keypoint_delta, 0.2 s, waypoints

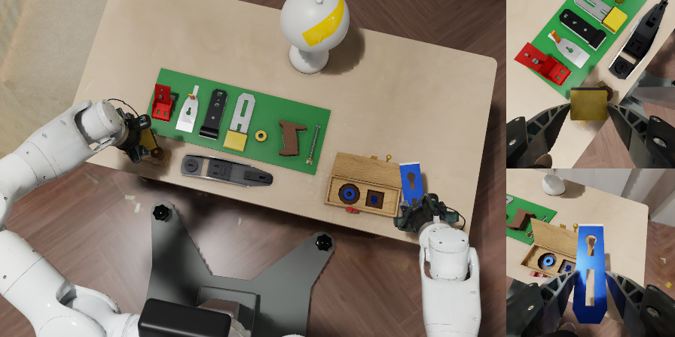R 401 1261 179, 3 83 56, 99 -9 9, 50. L -307 1309 352, 21 97 10, 39 1 -92, 58. Camera 1413, -1 98 21, 100 1 0

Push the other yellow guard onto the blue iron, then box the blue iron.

R481492503509499500485499502 L516491492493501507509501488
